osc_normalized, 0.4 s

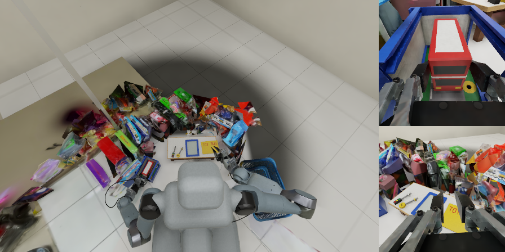R 403 -155 365, 80 47 -37, 50 -86 0, 20. L 298 397 93, 84 -40 -37, -43 -90 0, 58. Camera -85 35 1647, 47 -1 -88, -3 -100 -1

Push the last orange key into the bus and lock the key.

[0.000, 0.000, 0.000, 0.000, 0.000, 0.000, 0.59, -0.318, 0.037, 0.293, -0.007, -0.019, 0.012, -0.15]
